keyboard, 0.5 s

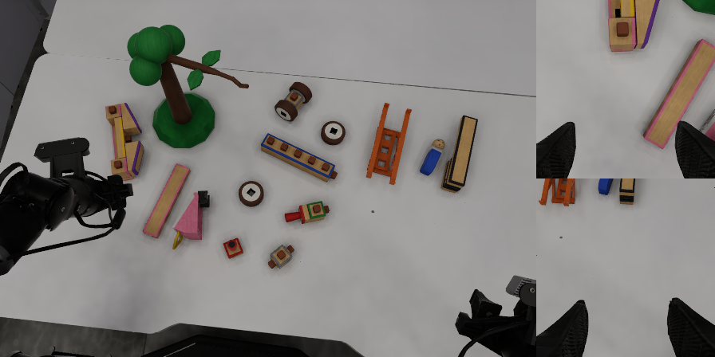R 311 609 44, 13 80 58, 97 1 -24, 49. L -289 717 233, -2 94 33, 99 -4 16, 64. Camera 870, 0 94 35, 100 0 0

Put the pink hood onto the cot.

L> d99 f42 s13 k6 e17 j2
